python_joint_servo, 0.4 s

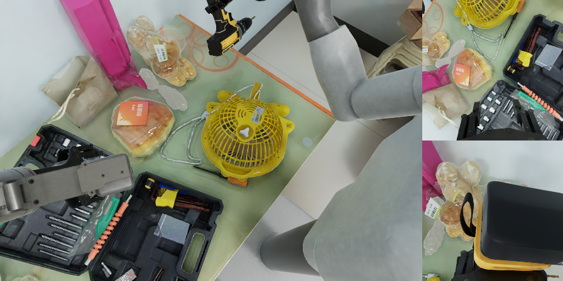R joints 30 3 13 -95 -67 66 79, 583 -285 248, 68 13 -72, 21 -98 2, 44. L joints -128 69 127 -102 -30 -15 -66, 409 218 321, 11 -49 -86, -74 54 -40, 49. Camera 175 201 758, 27 -31 -91, -76 -65 0
right.servo_j([0.524, 0.047, 0.235, -1.662, -1.176, 1.154, 1.381])
right.gripper.move(0.044)
left.servo_j([-2.226, 1.205, 2.214, -1.785, -0.517, -0.258, -1.160])
left.gripper.move(0.049)

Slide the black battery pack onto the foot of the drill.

right.servo_j([0.537, 0.228, 0.172, -1.544, -0.896, 1.024, 1.392])
right.gripper.move(0.000)
left.gripper.move(0.050)
